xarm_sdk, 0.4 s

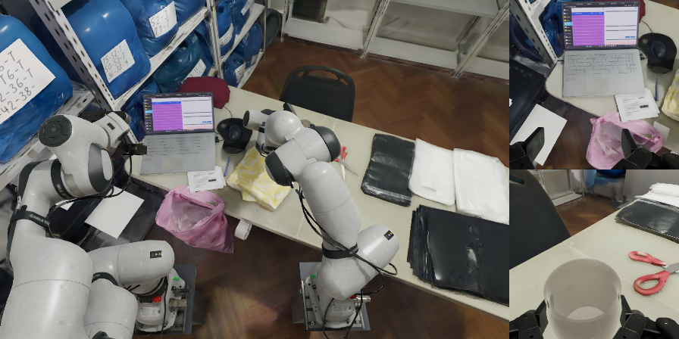R 699 -294 85, 24 -82 -52, -96 -29 1, 75. L 349 373 407, 46 0 -89, -1 -100 -1, 89. Camera -177 -19 1164, 52 -2 -86, -2 -100 1
right.set_servo_cartesian([698.6, -294.1, 84.7, 178.5, -58.7, -72.0])
right.set_gripper_position(713)
left.set_servo_cartesian([349.3, 373.4, 406.8, -179.6, -27.5, -0.6])
left.set_gripper_position(850)

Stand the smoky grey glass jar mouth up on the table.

right.set_servo_cartesian([707.0, -287.5, 70.4, 179.4, -59.9, -71.4])
right.set_gripper_position(334)
left.set_servo_cartesian([349.3, 373.3, 406.8, -179.6, -27.5, -0.6])
